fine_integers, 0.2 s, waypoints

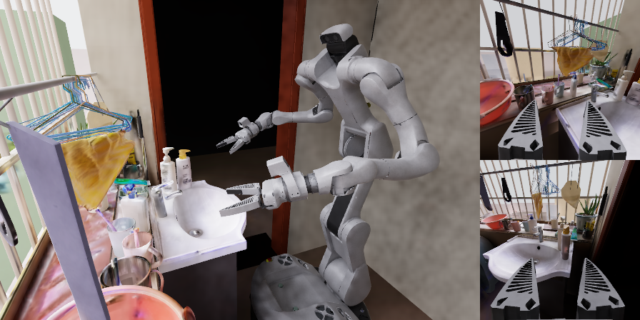R 387 -385 189, 89 26 -37, 28 -96 0, 119. L 575 268 238, 87 -41 -28, -43 -90 0, 119. Base. Camera 770 923 620, -32 -88 -34, -94 34 0
38666,-38458,18922,-24511,-3514,-16575,11913,57456,26755,23789,22645,-5043,16998,11930,0,0,0

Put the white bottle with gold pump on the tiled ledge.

38676,-38460,18906,-24532,-3519,-16566,11913,57440,26745,23770,22646,-5043,16997,11911,1012,1,0
